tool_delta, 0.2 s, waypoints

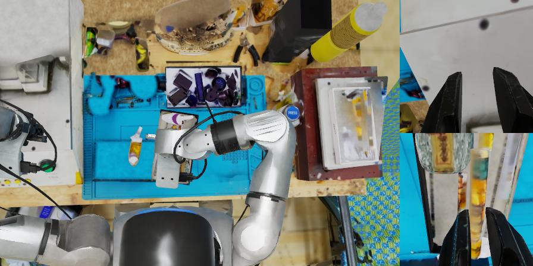R -2 850 29, 1 100 -2, -100 1 10, 12. L -281 748 56, -1 100 -1, -99 0 14, 22. Camera 901, 8 99 7, 100 -8 0

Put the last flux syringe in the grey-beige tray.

R495519500500499503488 L500500500500499500501
